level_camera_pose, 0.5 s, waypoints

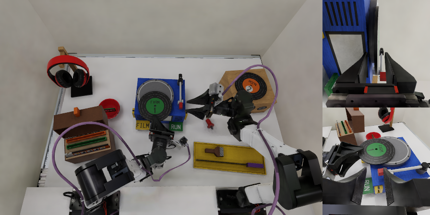R 126 683 312, -98 4 22, 22 0 98, 36. L -7 756 279, 18 6 98, 1 -100 6, 31. Camera 887, 2 91 41, 100 -2 0
R531671328402504522522500598036 L498689320518506598501400506031

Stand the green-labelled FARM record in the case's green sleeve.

L498688320518506598501400506000
